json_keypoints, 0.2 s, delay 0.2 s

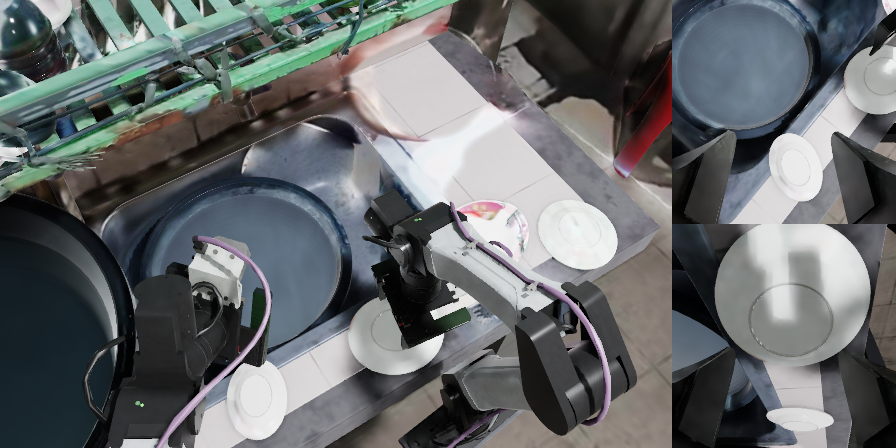R 175 -228 55, 0 -11 -99, -96 27 -3, 83. L 259 -10 213, 49 -71 -51, -82 -57 1, 79. Camera -121 109 1017, 43 -32 -85, -59 -80 0
{"right": {"points": [174.5, -214.8, 174.4, 224.5, -242.2, 56.8, 124.8, -214.8, 53.5]}, "left": {"points": [199.9, 75.2, 273.9, 218.2, -38.3, 213.5, 299.3, 18.6, 212.5]}}

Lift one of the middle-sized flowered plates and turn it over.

{"right": {"points": [174.0, -219.1, 148.6, 222.0, -246.9, 30.2, 122.0, -218.4, 28.6]}, "left": {"points": [200.1, 74.9, 276.3, 219.1, -38.7, 216.1, 300.4, 18.8, 215.6]}}
